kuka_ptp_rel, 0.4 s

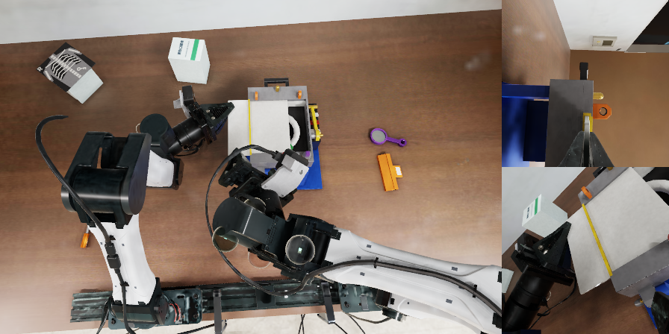R joints 66 81 50 -16 49 85, 260 18 204, 88 10 -47, -27 -72 -65, 93. L joints -7 128 46 81 52 -88, 437 65 117, 52 -86 -1, 1 0 100, 3. Camera 61 30 791, 31 -1 -95, -7 -100 -1

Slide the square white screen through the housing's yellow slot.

R: GRIP(92.7)
L: PTP_REL {A1 -1.75, A2 0.02, A3 0.45, A4 -0.37, A5 -1.76, A6 -0.05}
L: GRIP(0.0)
